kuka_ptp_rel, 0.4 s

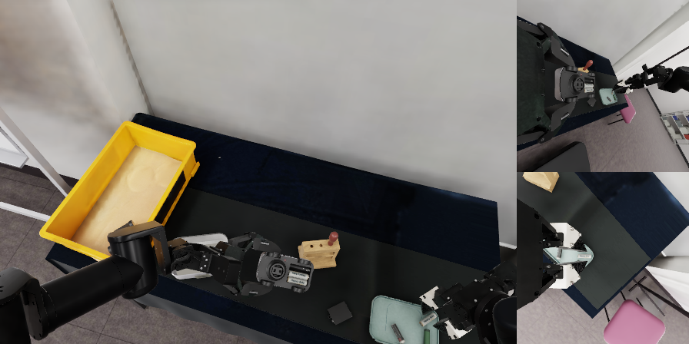R joints -44 -36 70 -49 -131 25 -50, 503 -355 40, 11 -10 -99, -68 -73 0, 29. L joints -28 38 -65 -65 4 -24 -26, 452 61 193, 30 -79 -53, -90 -5 -43, 76. Camera 179 20 1058, 51 17 -84, 31 -95 0

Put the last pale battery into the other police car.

R: PTP_REL {A1 -0.46, A2 2.41, A3 0.93, A4 4.74, A5 0.93, A6 0.89, A7 2.56}
L: GRIP(35.7)
